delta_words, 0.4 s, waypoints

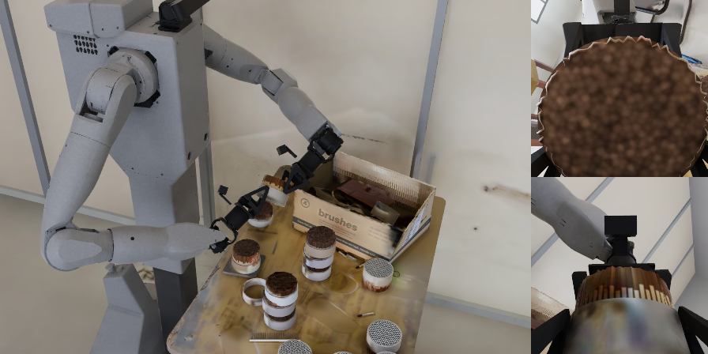R -5 1066 1488, 69 -50 53, 15 -61 -78, 82. L 56 1072 1495, -68 51 -53, -15 61 78, 89. Camera 1403, 0 56 83, 100 0 0

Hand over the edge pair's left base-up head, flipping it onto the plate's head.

R near 1 cw 1 open 8 L left 1 tipaway 0 close 19
